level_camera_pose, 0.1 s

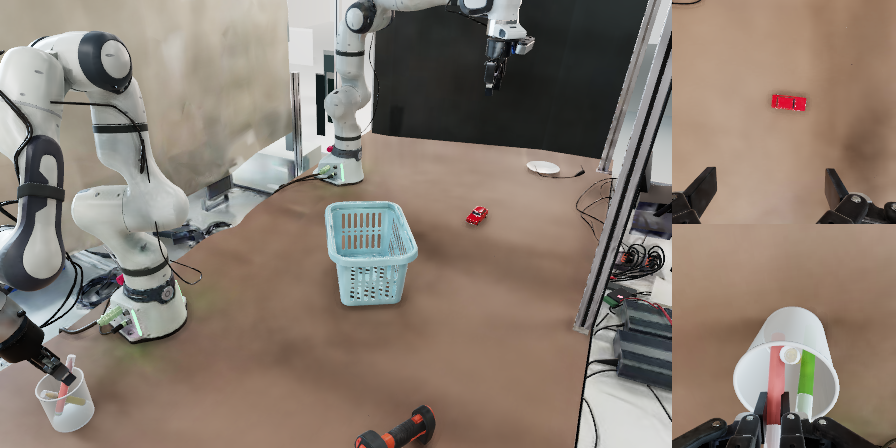R -547 744 666, 26 94 21, -82 11 56, 14. L 510 399 1537, 1 100 -2, -52 -1 -85, 88. Camera 857, 0 50 86, 100 0 0
R363686416526594521418511556014 L627600634501600498448499415088

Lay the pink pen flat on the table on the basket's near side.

R364673421525595521418509557000
